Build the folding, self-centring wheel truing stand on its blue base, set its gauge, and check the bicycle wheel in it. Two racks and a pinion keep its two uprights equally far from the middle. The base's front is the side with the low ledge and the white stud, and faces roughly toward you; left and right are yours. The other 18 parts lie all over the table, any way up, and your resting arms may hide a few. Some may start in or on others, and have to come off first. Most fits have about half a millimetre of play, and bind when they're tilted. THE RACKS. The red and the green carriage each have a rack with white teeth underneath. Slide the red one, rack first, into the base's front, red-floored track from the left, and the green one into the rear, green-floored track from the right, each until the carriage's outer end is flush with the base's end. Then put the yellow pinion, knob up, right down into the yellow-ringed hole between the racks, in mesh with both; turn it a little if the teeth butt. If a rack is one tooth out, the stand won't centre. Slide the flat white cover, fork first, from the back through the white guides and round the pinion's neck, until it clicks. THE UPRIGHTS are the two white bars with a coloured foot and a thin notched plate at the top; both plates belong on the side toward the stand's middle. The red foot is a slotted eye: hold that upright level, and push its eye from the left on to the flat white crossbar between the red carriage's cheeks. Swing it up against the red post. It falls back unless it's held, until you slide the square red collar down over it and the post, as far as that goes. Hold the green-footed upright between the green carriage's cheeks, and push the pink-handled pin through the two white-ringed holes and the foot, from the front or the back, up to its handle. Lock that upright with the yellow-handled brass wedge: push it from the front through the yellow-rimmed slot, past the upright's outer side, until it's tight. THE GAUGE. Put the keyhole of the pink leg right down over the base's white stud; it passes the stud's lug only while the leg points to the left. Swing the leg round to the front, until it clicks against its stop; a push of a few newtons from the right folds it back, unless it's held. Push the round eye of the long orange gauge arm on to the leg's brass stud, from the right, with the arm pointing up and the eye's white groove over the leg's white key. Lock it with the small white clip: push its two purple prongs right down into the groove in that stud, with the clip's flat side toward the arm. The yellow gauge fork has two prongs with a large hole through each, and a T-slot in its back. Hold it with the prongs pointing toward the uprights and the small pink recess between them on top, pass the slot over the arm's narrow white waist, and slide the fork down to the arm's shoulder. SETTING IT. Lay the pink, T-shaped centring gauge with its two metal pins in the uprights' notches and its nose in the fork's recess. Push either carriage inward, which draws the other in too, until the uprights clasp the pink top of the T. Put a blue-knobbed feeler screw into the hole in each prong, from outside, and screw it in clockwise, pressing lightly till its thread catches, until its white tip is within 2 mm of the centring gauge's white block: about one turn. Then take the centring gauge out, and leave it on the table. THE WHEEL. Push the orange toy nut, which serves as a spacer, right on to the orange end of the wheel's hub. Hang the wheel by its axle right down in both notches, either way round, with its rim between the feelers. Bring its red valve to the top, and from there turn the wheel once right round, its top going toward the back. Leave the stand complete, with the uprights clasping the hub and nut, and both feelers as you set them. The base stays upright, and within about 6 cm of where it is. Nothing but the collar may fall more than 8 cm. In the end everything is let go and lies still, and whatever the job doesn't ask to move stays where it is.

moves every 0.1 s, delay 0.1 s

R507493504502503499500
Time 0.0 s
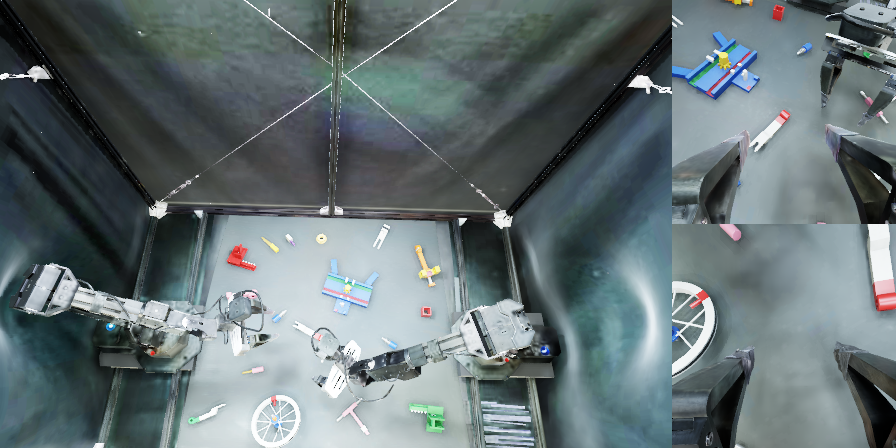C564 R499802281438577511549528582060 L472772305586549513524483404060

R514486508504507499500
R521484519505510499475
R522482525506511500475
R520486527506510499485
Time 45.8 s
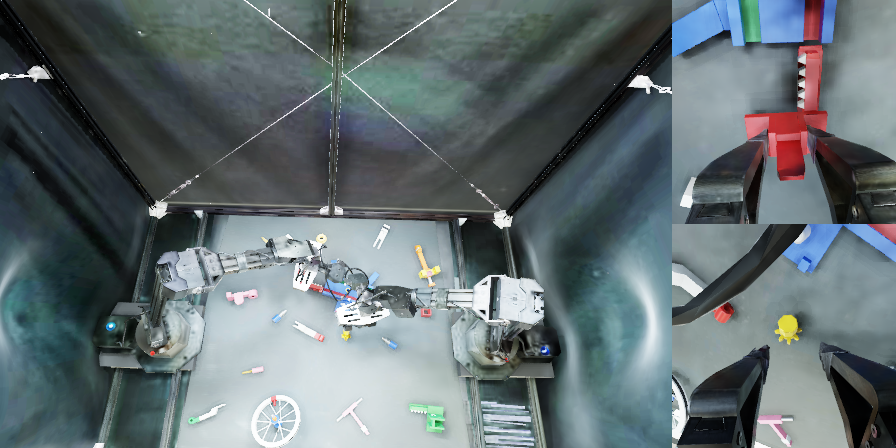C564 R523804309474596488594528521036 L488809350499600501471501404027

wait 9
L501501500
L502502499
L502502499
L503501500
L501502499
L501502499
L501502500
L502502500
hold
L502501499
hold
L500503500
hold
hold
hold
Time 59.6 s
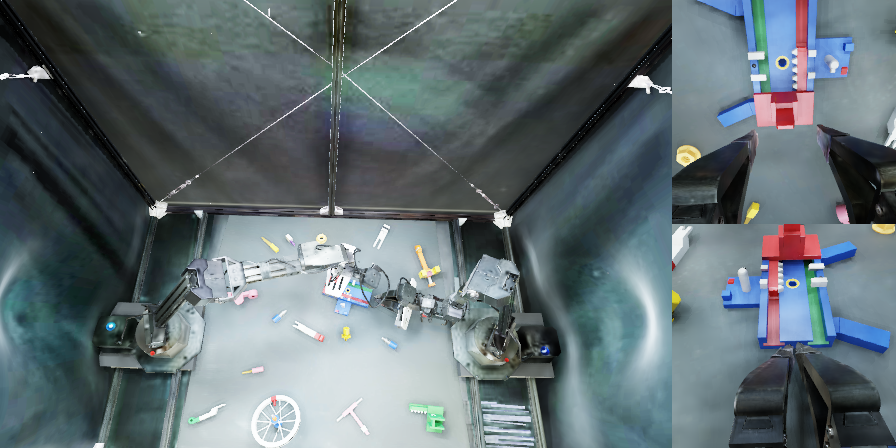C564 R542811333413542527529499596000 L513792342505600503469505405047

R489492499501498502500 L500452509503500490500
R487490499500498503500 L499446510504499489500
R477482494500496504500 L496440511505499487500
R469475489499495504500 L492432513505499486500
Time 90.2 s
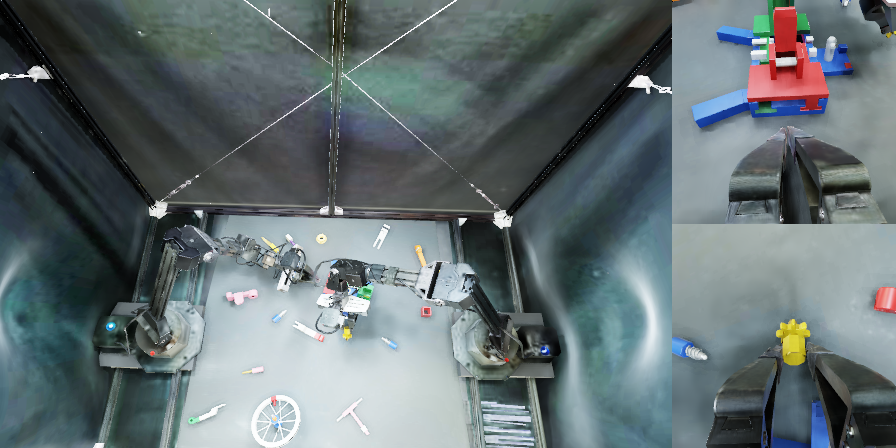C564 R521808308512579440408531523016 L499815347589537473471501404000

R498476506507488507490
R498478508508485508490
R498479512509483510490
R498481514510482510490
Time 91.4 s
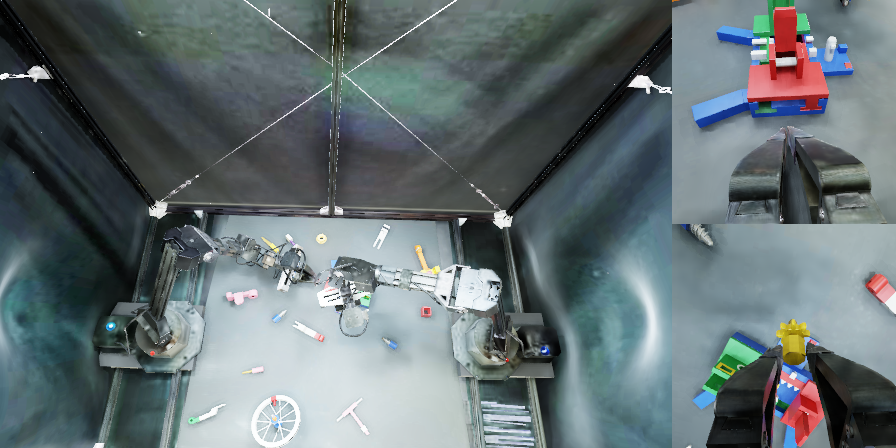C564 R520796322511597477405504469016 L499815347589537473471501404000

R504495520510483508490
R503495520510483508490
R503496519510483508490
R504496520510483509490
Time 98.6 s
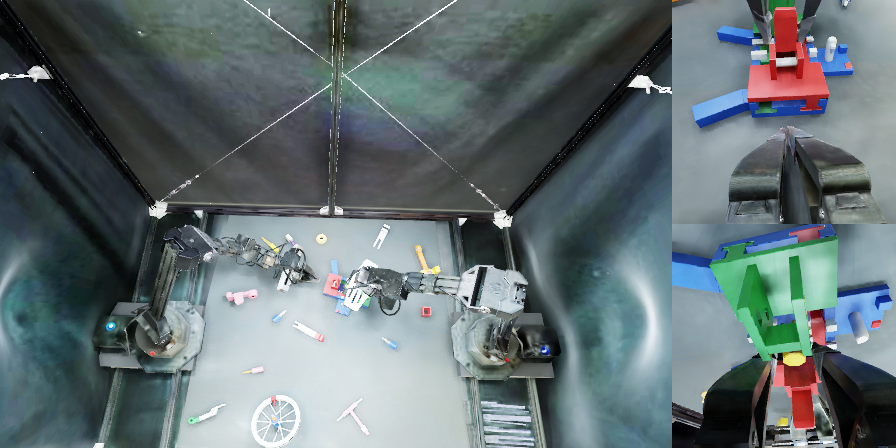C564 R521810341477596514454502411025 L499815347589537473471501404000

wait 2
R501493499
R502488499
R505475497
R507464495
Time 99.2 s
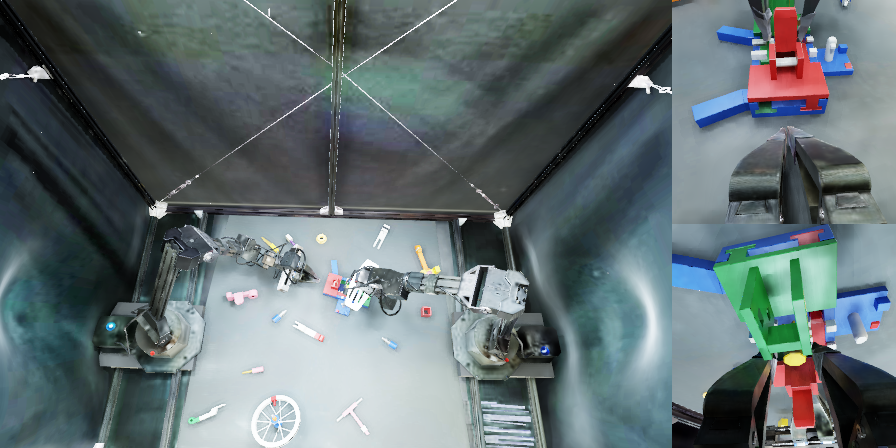C564 R522808341477596514454502411025 L499815347589537473471501404000

R507465496499505500500
R506470498499508500500
R506468505498514500505
R505460512497518501505
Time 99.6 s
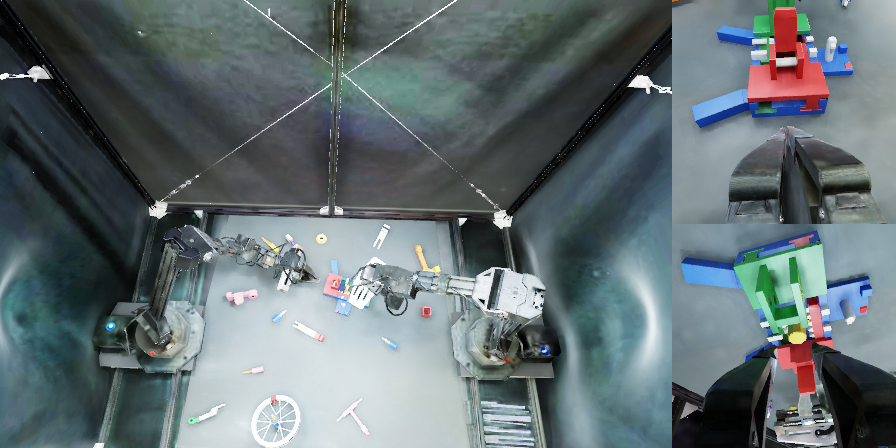C564 R526798340481597513445501416026 L499815347589537473471501404000

R508459520497521501512
R510461526497522501510
R511466530497522501512
R511469531497522501507
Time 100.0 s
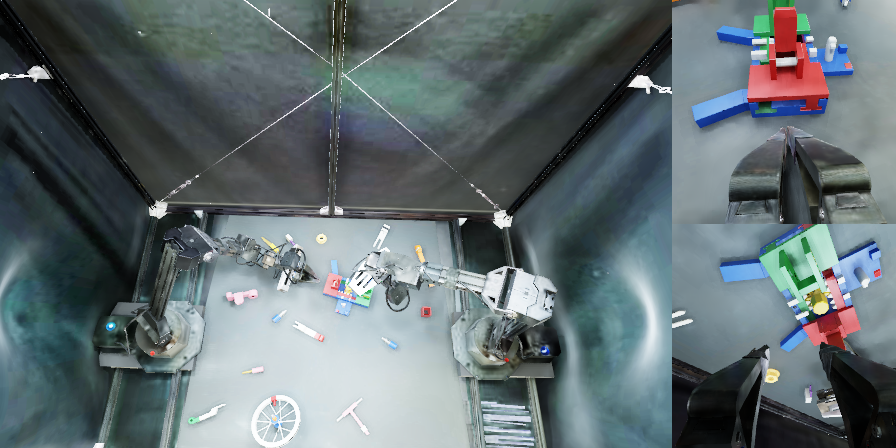C564 R531788348486598514426499433040 L499815347589537473471501404000

R513474534496522501510
R513477535496522501507
R513482536496522501500
R514489537497522500500
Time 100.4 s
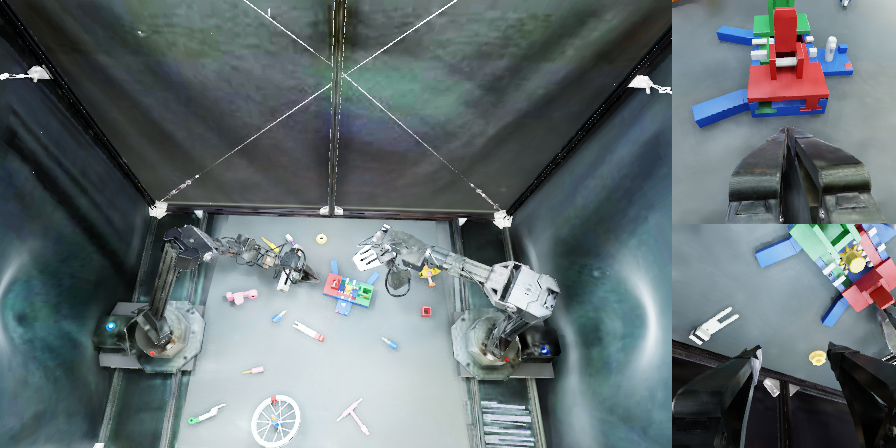C564 R537781359490599512410496456049 L499815347589537473471501404000

R514496537496522500500
R514500537496522500500
R514505537496522500500
R514508537496522500500
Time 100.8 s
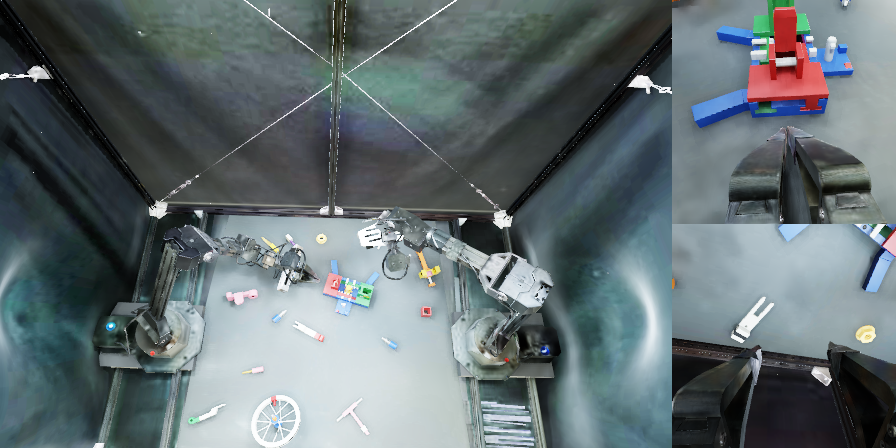C564 R544782372494599510402496482049 L499815347589537473471501404000

R513513536496522500500
R512516535496521500500
R507510523498514500500
R505512522498514501500
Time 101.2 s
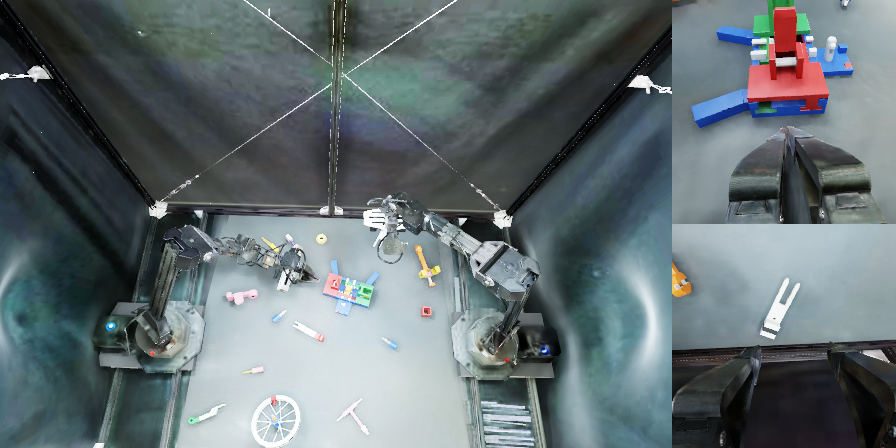C564 R550788383498600506400497506049 L499815347589537473471501404000

R506517523498516500500
R504513520498514501500
R505514519499513501500
R503516516499513501500
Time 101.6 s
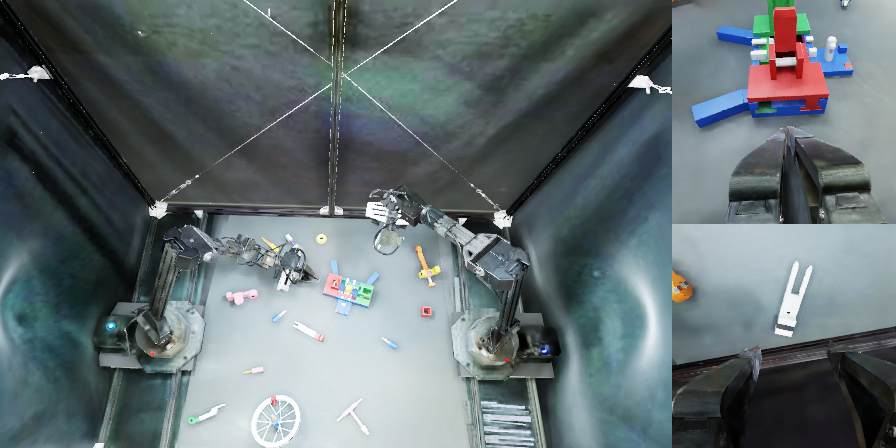C564 R553795389500600503403499522049 L499815347589537473471501404000

R501517516499513501500
R500509513499509501500
R499508510499508501500
R497507508500507501500
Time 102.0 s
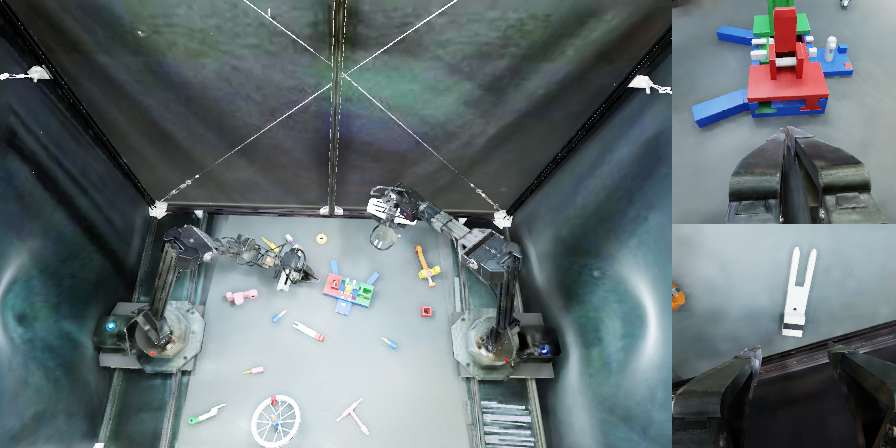C564 R555801392501600500406501534049 L499815347589537473471501404000

R497507507500507501500
R496504506500506502500
R497503506501506502500
R497503506501506501500
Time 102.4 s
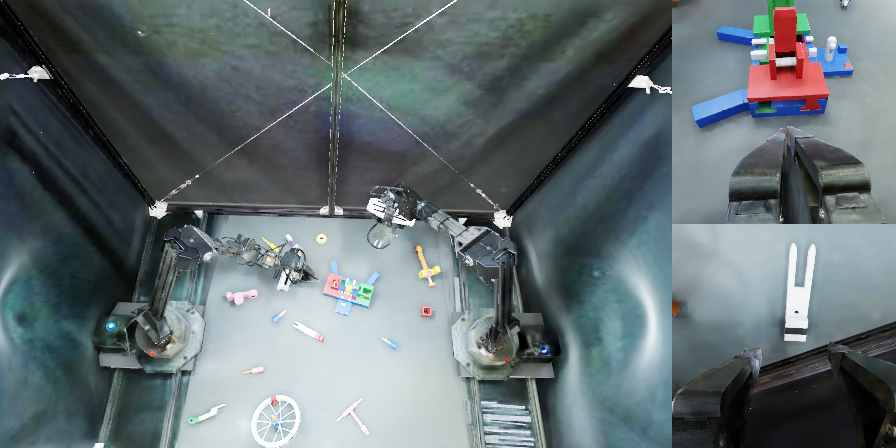C564 R555805393501600499409501541049 L499815347589537473471501404000

R497503506501505501500
R498504505500505501500
R496500506501503502500
R496497505
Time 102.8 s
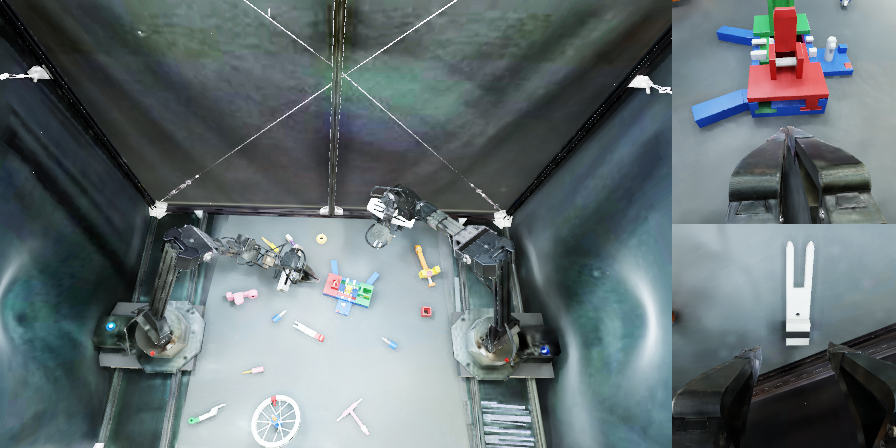C564 R556808394501600498411502545049 L499815347589537473471501404000

R496495504
R495494503
R496494503
R495494503
R496495503
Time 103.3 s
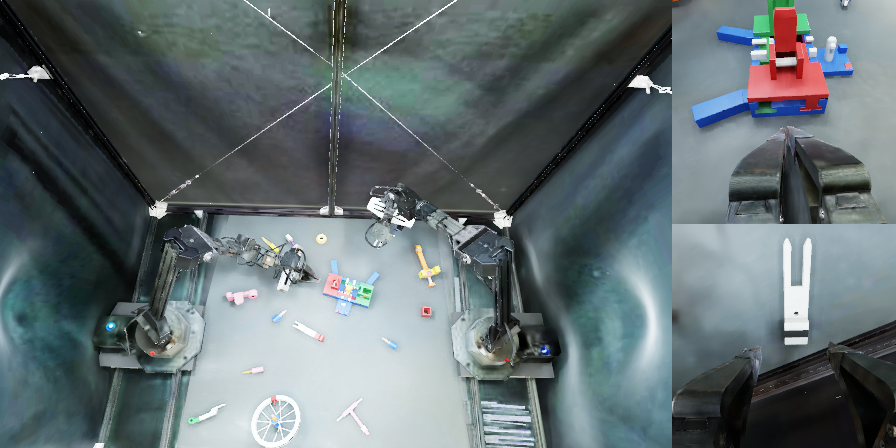C564 R555808394501600499411501546049 L499815347589537473471501404000

R499496502
R499497502
R499498500
hold
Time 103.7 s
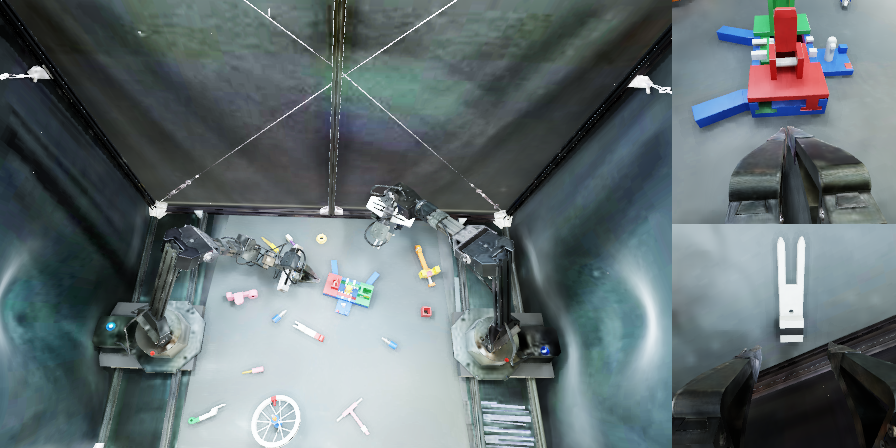C564 R555807395500600499411500546049 L499815347589537473471501404000

hold
R500498501
hold
R500507500
R500514501
R501518500
R503519499
R504519497
R505518496
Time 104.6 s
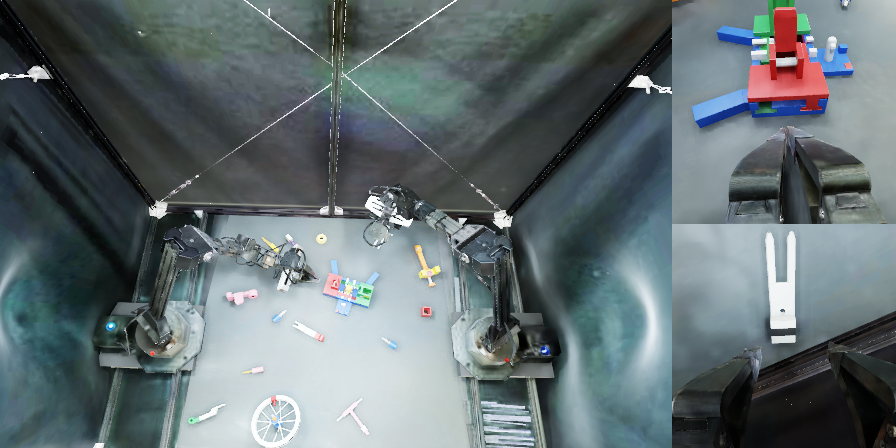C564 R554810397498600501411498546049 L499815347589537473471501404000

R505519495
R505518495
R505517494498500497500
R505517495
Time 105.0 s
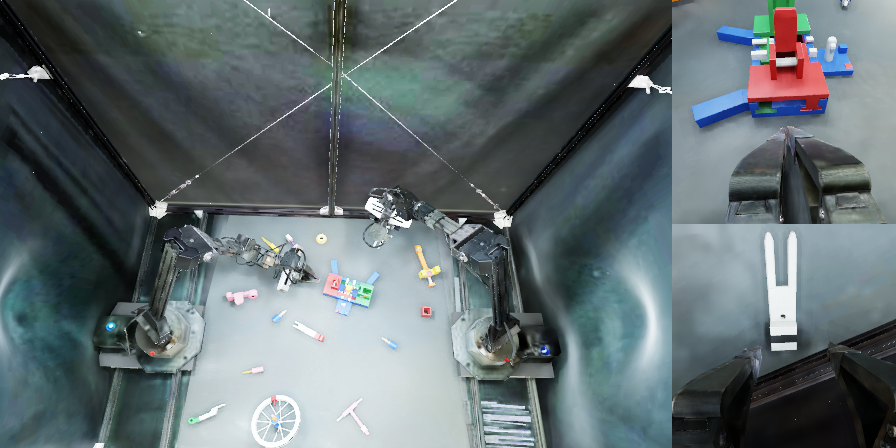C564 R554812397498600501412498547049 L499815347589537473471501404000

R505517494
R504515494
R504512494
R504511494
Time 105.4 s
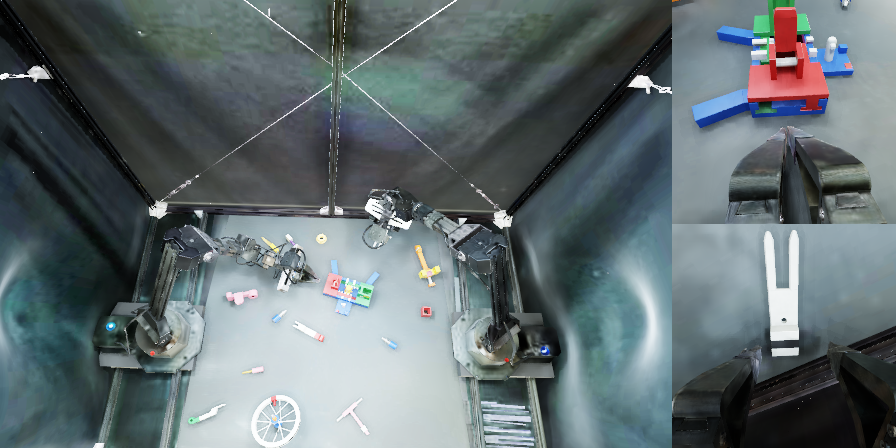C564 R554814397499600501412498547049 L499815347589537473471501404000

R504510494
R504509495
R503509494
R503507496
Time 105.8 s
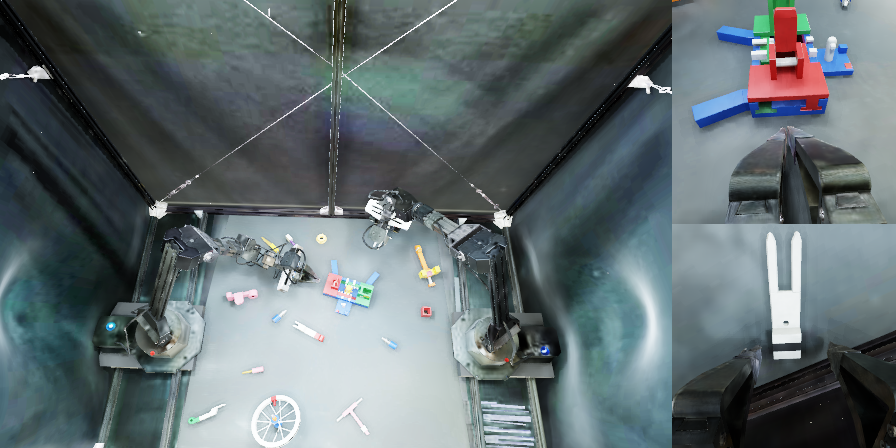C564 R554816396500600501412499547049 L499815347589537473471501404000

R503505497
R501502498
hold
hold
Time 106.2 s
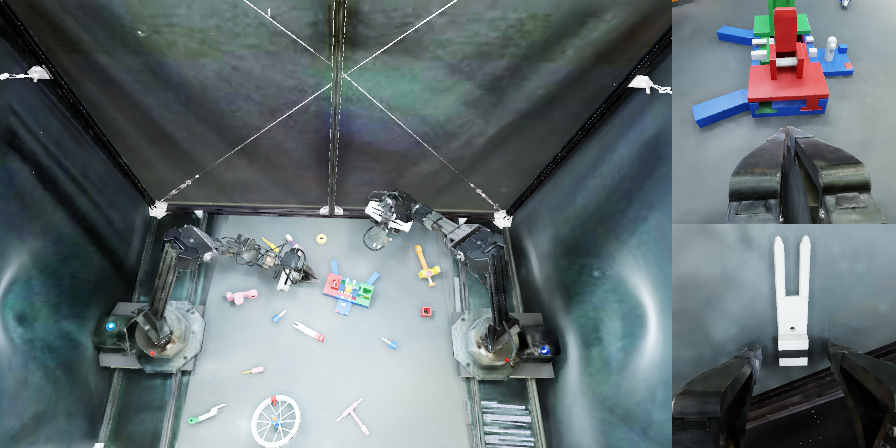C564 R555817396500600500412500547049 L499815347589537473471501404000

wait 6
R500500500500500501460
R499500500500500500460
R500500500500500500463
R500500500500500500480
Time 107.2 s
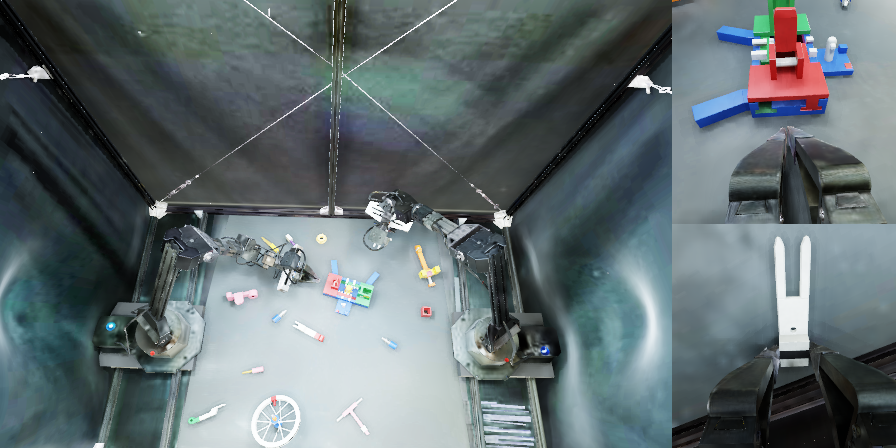C564 R555817396500600500412500547021 L499815347589537473471501404000

R500500500500500500480
R500500500500500500480
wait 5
R500495501
R500491501
R500480501
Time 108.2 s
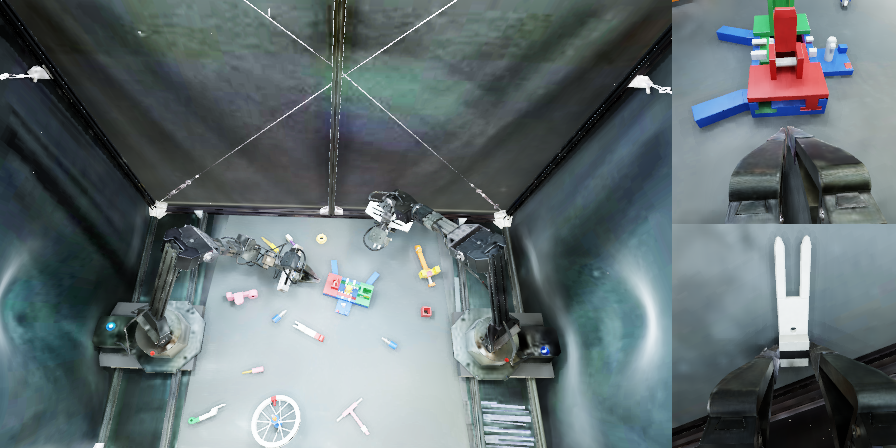C564 R555817395501600499412501547021 L499815347589537473471501404000

R499471502
R496466503502499502490
R494465504503498502490
R485461497503496502490
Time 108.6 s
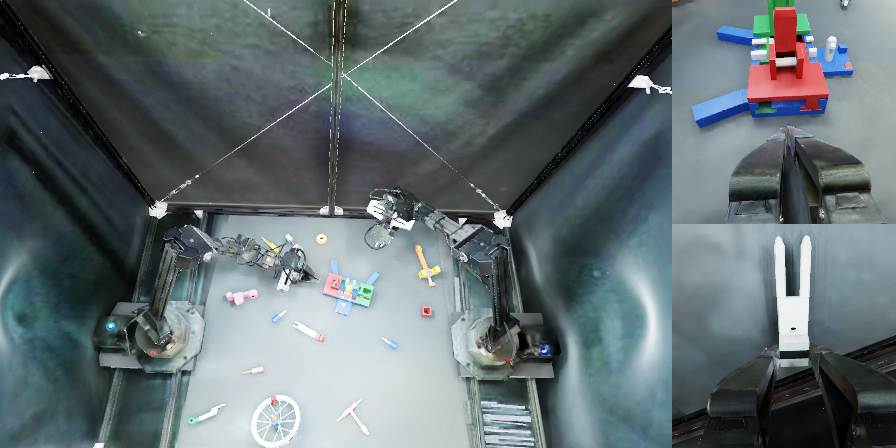C564 R556810394502600497412503547021 L499815347589537473471501404000

R476455491503494502490
R468464483503493502490
R464475479503493502490
R468484480502494502490
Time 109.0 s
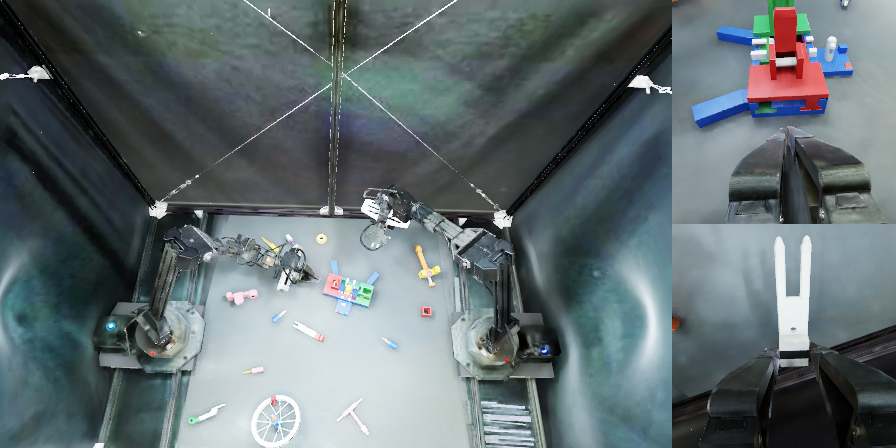C564 R548802388502600498409503540021 L499815347589537473471501404000

R469493481502494502490
R471500480502495502490
R473505482503496502490
R478511482502496501490
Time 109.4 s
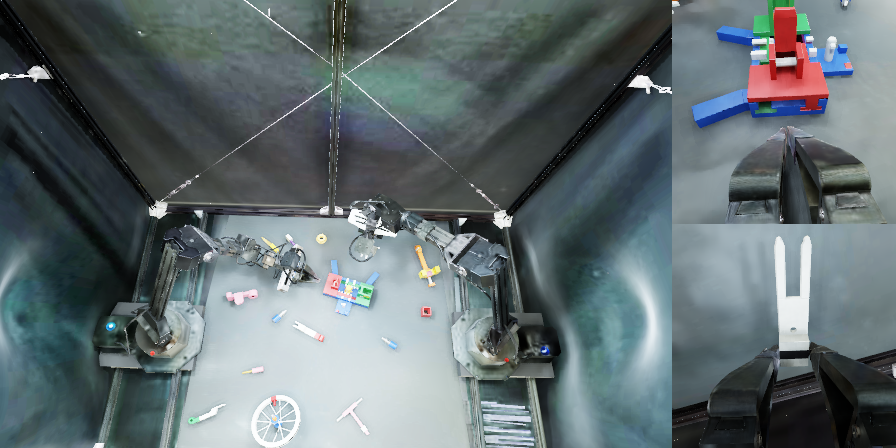C564 R538802381501600500406501534021 L499815347589537473471501404000

R486515483501497500490
R491516485
R494514488500499500490
R495511490
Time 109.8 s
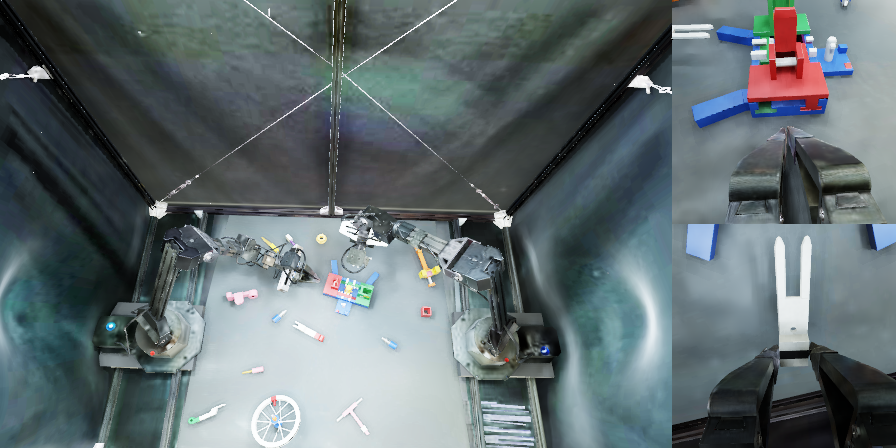C564 R533807375501600501405500532021 L499815347589537473471501404000

R496509492500498500490
R497507495
R497505495
R498505494
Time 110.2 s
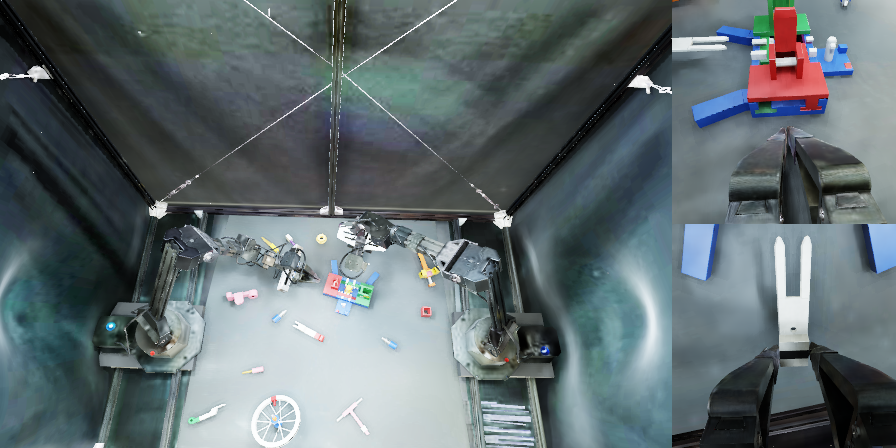C564 R532809373500600501405500530021 L499815347589537473471501404000

R499506492
R499506492
R498503495
R499502498
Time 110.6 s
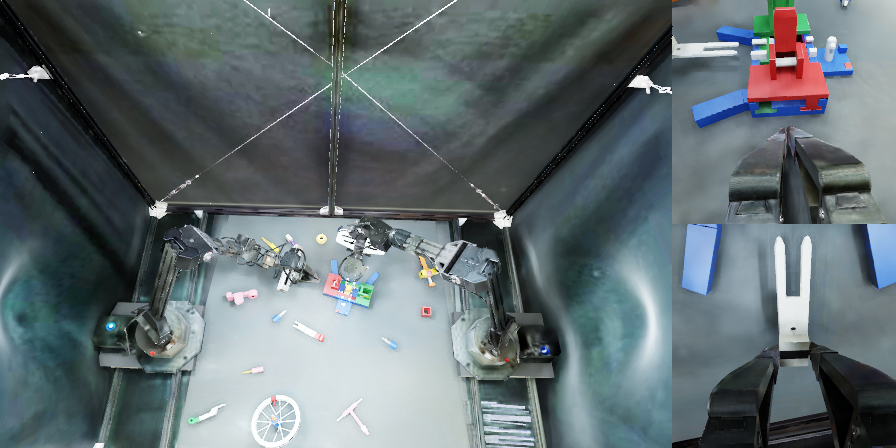C564 R531811371501600501405500530021 L499815347589537473471501404000

hold
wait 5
R500501497
R499501494
R497501492499500500490
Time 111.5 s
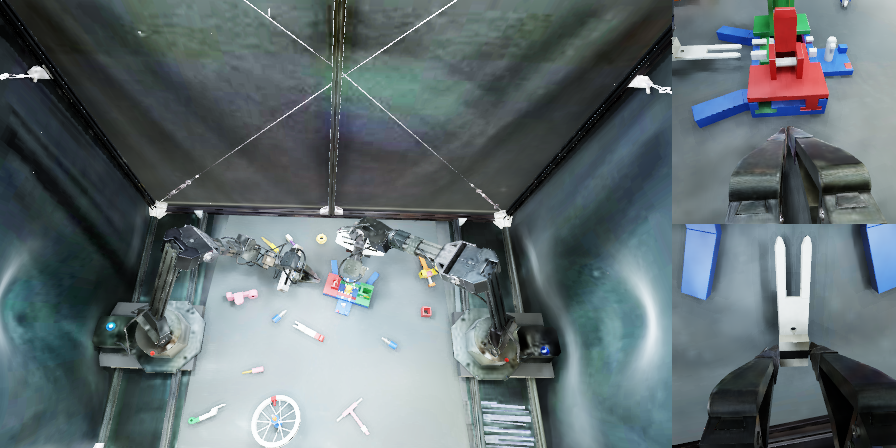C564 R531811370501600501405501530021 L499815347589537473471501404000

R497500494
R498499496
hold
hold
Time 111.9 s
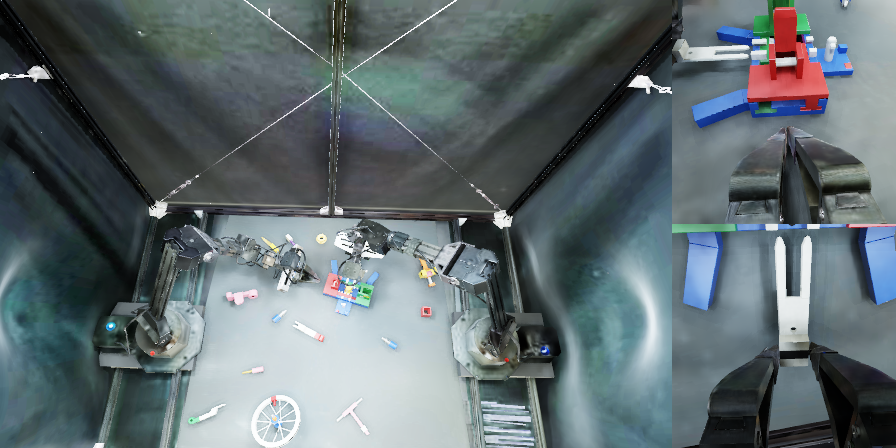C564 R531812368501600500405501530021 L499815347589537473471501404000

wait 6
R500498501
hold
hold
R499498501
hold
hold
hold
R500499500
R499499499
hold
R499499498
R498498498
R498499496
R499499496
R499499495
R499499495
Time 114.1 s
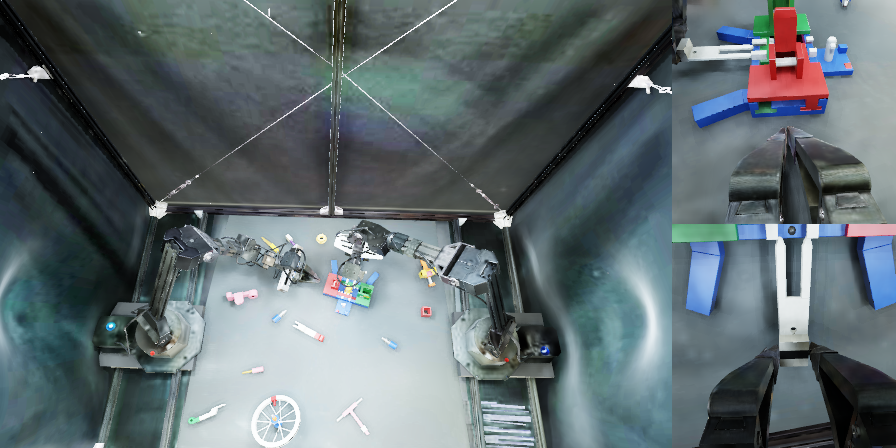C564 R530811367501600500405501530021 L499815347589537473471501404000

R499500495
R499500497
hold
hold
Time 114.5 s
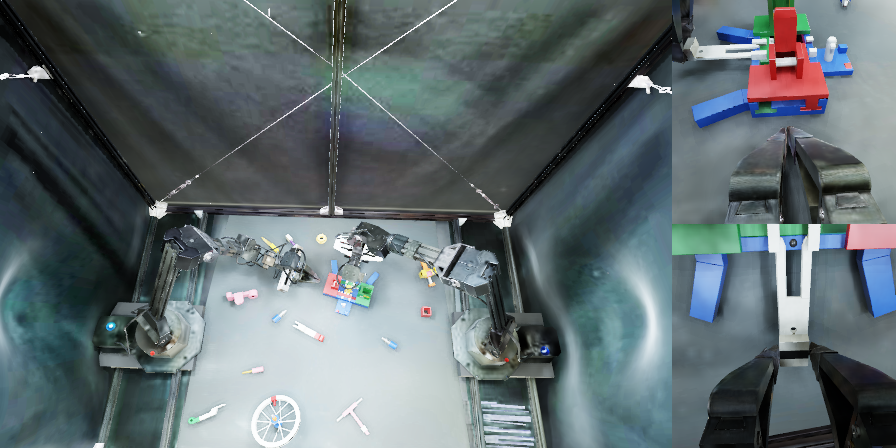C564 R530811366501600500405501530021 L499815347589537473471501404000

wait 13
R499500498
R499499497500499500490
R497499490
R496500484
R494500480
R494500480
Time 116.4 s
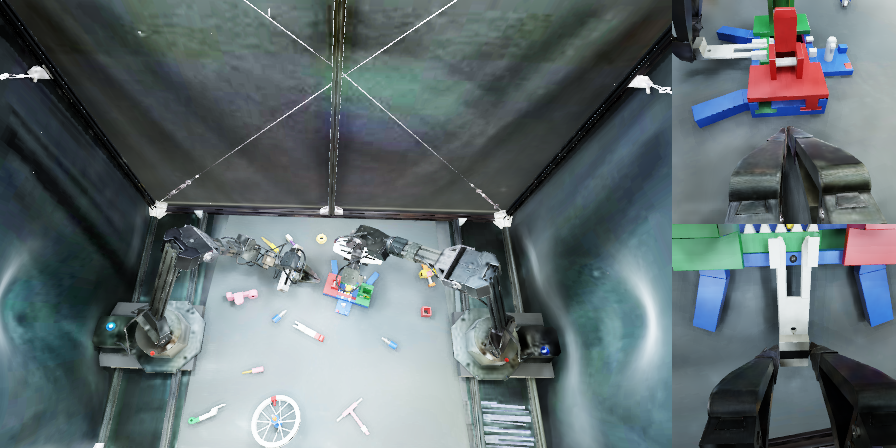C564 R529811362501600500405501530021 L499815347589537473471501404000

R495500481
R496500483
R497500487
R498500489
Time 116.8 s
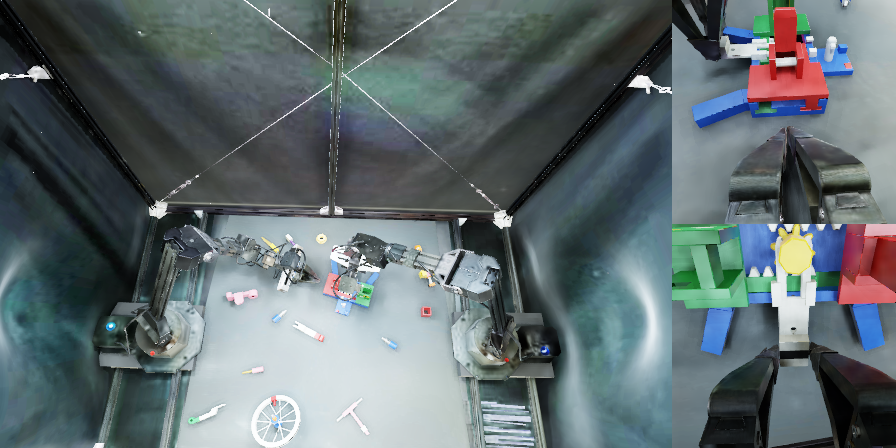C564 R527811357501600500405501530021 L499815347589537473471501404000

R497500488
R497500488
R497500489
R497500491
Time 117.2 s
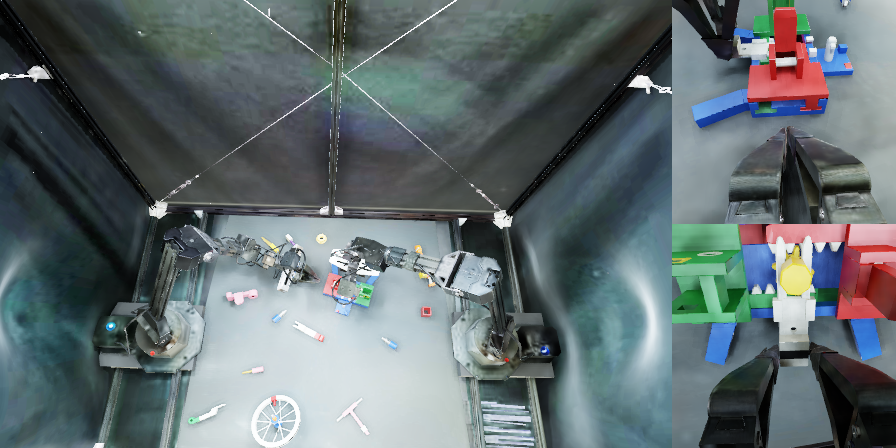C564 R526811354501600500405500530021 L499815347589537473471501404000

R498500492
R498500492
R499500494
R498500496
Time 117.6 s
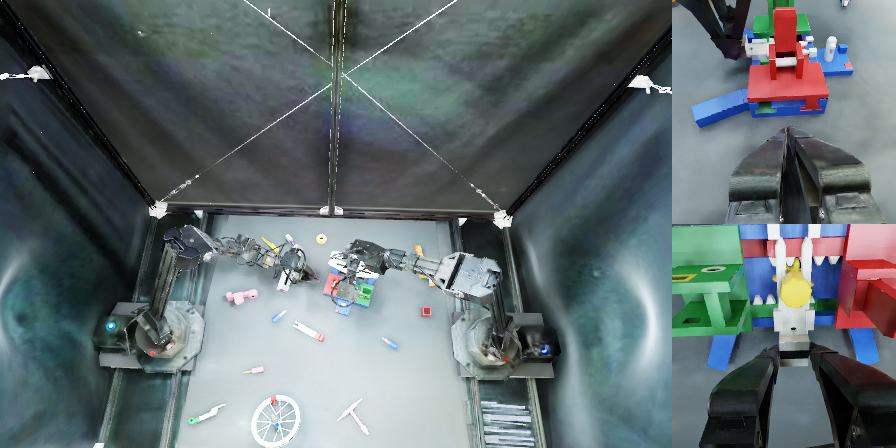C564 R526811353501600500405501530021 L499815347589537473471501404000

R499500496
R499500497
R500500497
R499500497
R499500498
hold
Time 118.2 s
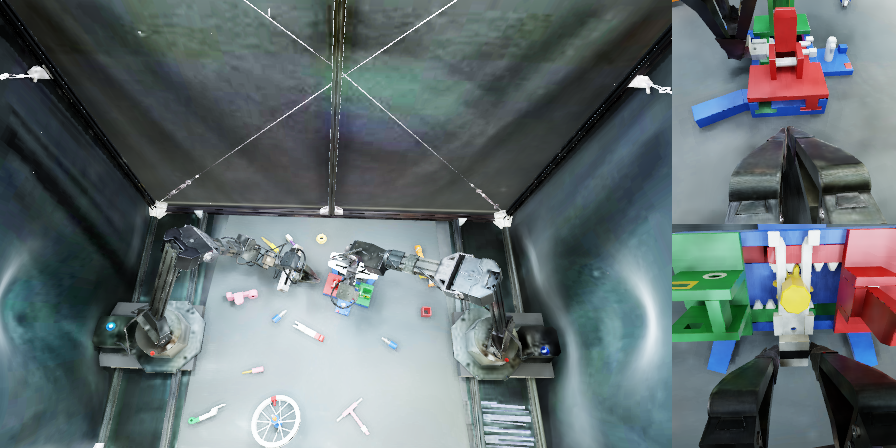C564 R525811352501600500404501529021 L499815347589537473471501404000

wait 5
R500500500500500499522
R500501499500500499522
R500500500501500500518
R499500502
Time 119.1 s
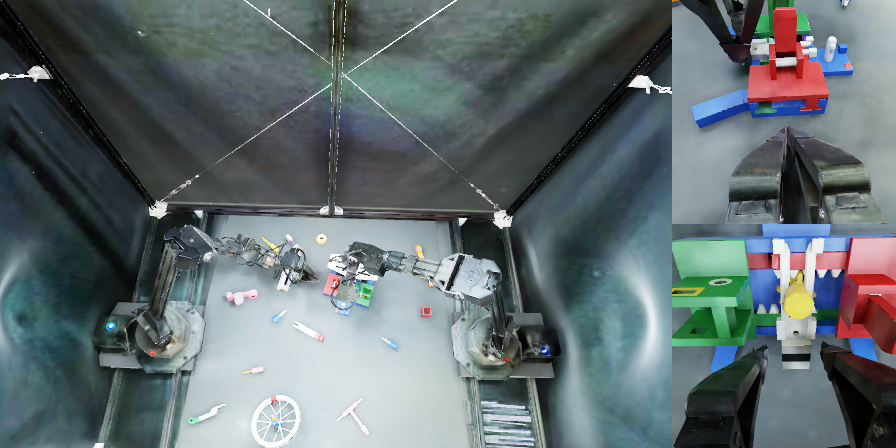C564 R525811351502600500404502528041 L499815347589537473471501404000

R500500505
R501500504
R501500503
R501494501 L497498500502498501500
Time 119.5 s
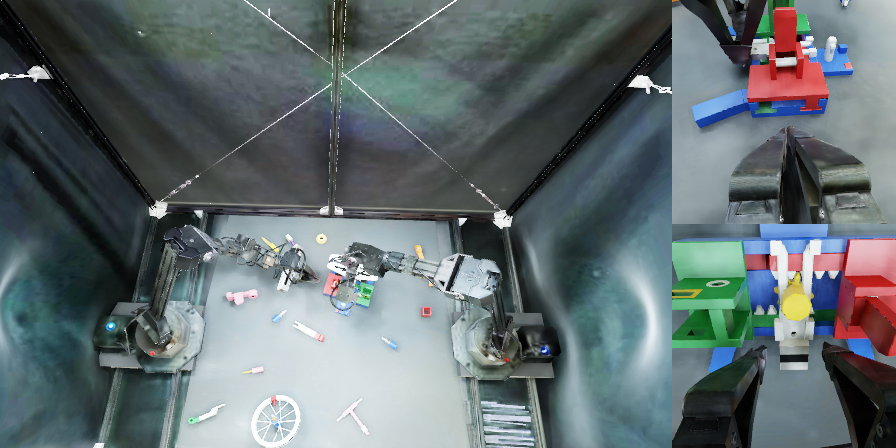C564 R525811351501600500404501528041 L499815347589537473471501404000

R501488502 L494497501504496502500
R500475502 L490493501509494504500
R499465502 L488489498512492506500
R498472503 L487486493514492508514
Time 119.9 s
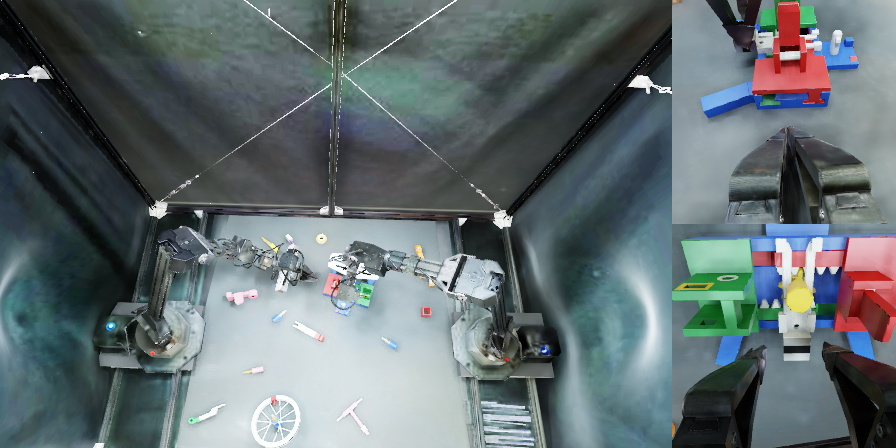C564 R526805351502600500404502529041 L496813349589543483478508403000

R497485503 L486486489516493509510
R498494502 L487485485517494510522
R497496502 L487486482517495511515
R498496503 L488485478517496511529
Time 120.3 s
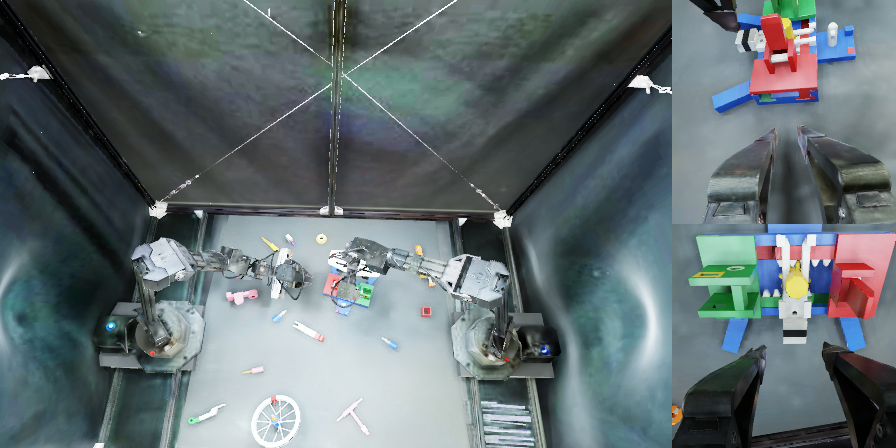C564 R526802351502600500404502529041 L493808345584554500483527405024

R498496503 L489485474517498512521
R498497502 L489485468515500514511
R499498501 L489486463513501516500
L491493475508500512500
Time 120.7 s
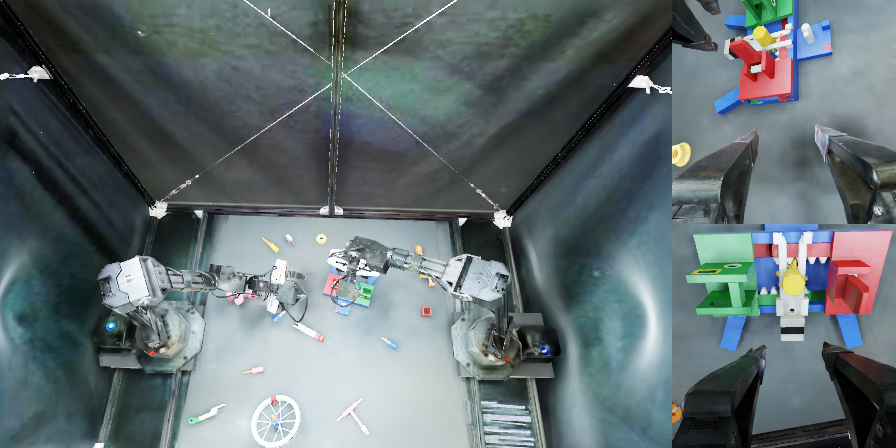C564 R525802351501600501404501529041 L490801336575564514478545413045

L492496471503501513500
L491496469501500516500
L496495473500501512500
L500496475501504513500
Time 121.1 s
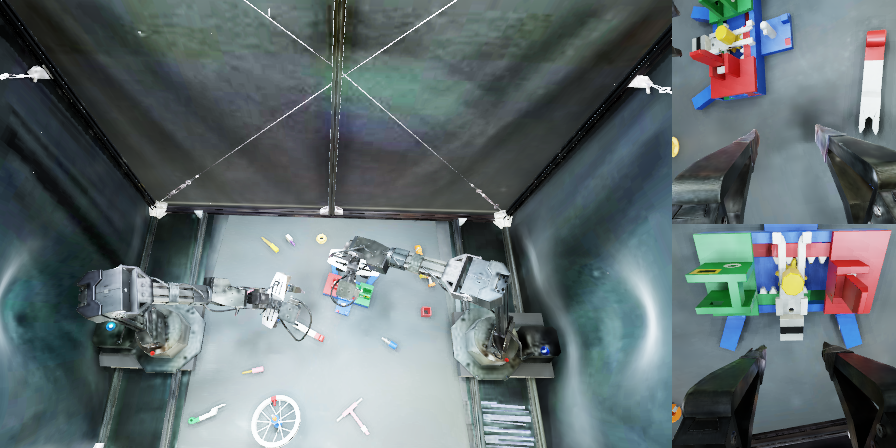C564 R525801351501600501404501529041 L486800324564576514470541414045

L500498477499505516500
L499502474493503518500
L500505472489502518500
L501506483492501512500
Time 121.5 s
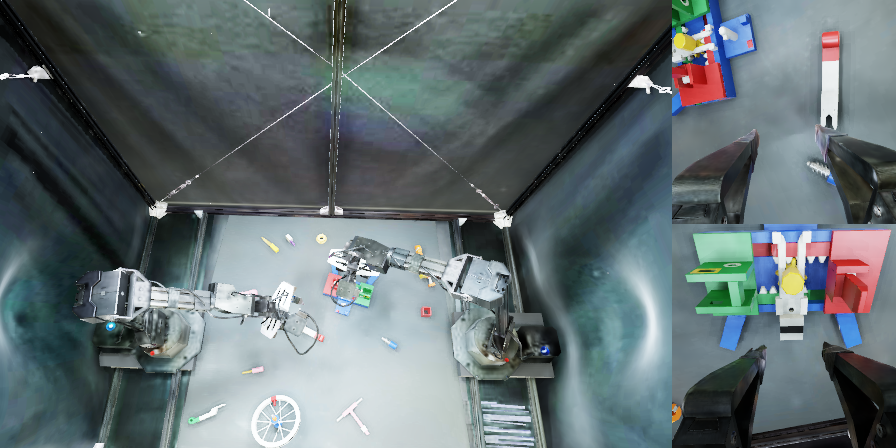C564 R525801351501600501404501529041 L485800317548587508459531414045

L502508486491500511500
L503510487491501511500
L502511489492501512500
L502511494493501510500
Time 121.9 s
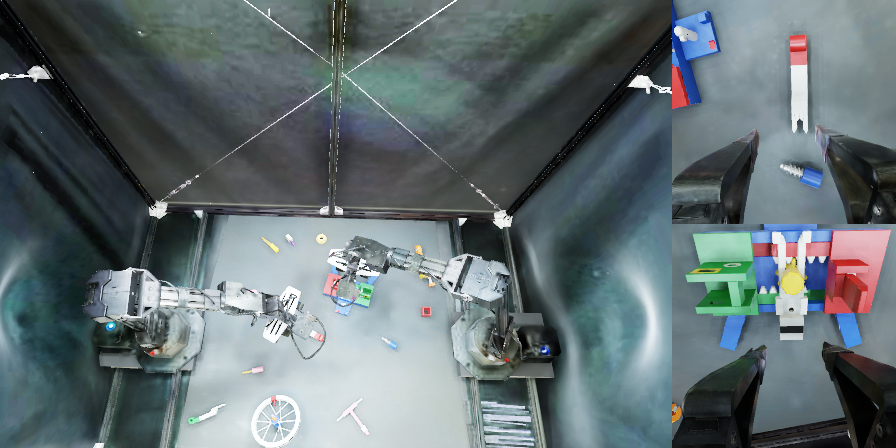C564 R525801351501600501404501529041 L484802312537593498454516413045

L503510497494500508500
L504510500494499507500
L503511500494500507500
L503510499494500507500
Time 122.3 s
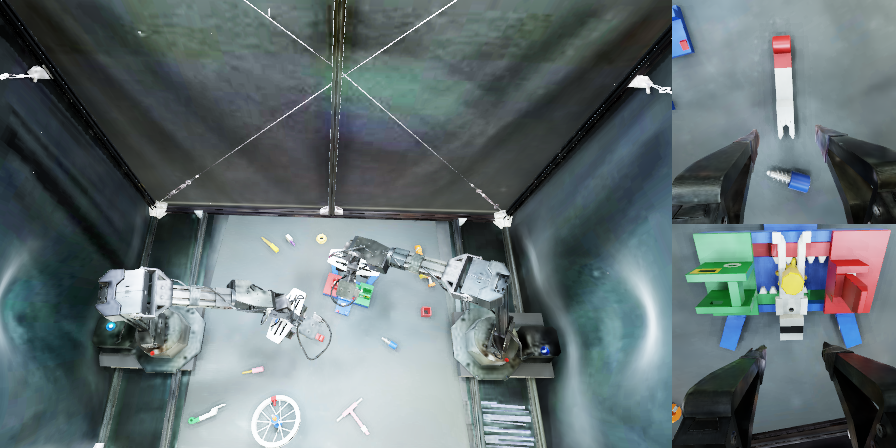C564 R525801351501600501404501529041 L484805311529595492453507412045

L503508500496499505500
L503505501498500503500
L503503502
L502502503
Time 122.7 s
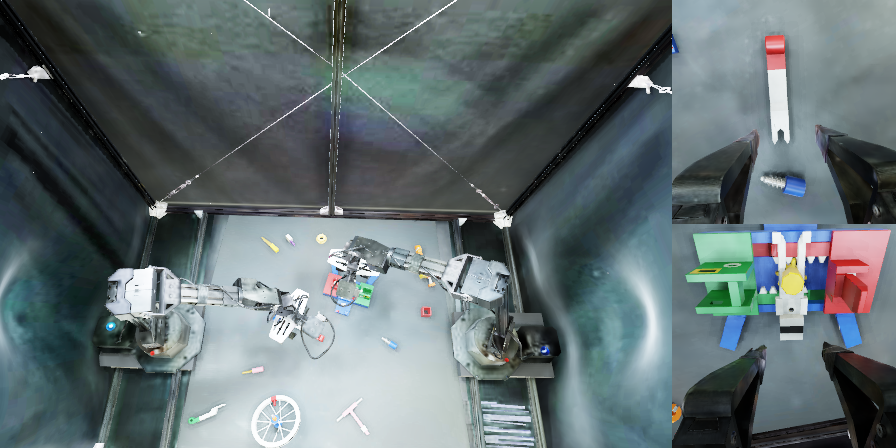C564 R525801351501600501404501529041 L485807310524596488453501412045

L502502503
L502503503
L502502503
L500502502
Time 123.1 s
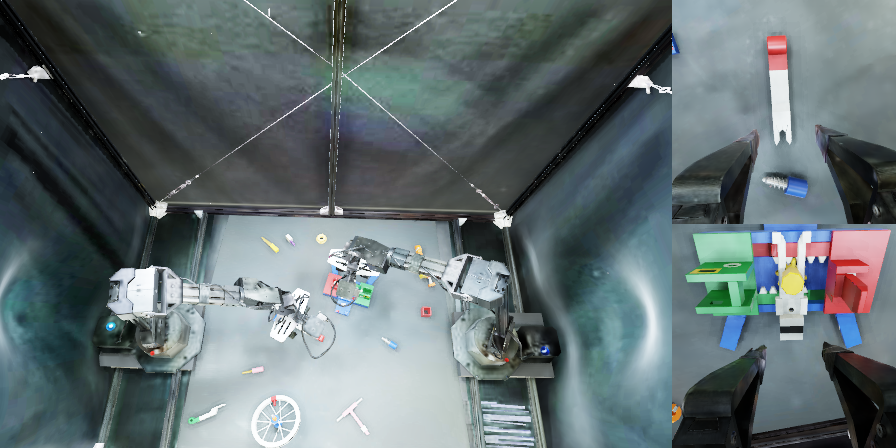C564 R525801351501600501404501529041 L485807310524596488453501412045

hold
hold
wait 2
L503508499
L504514499
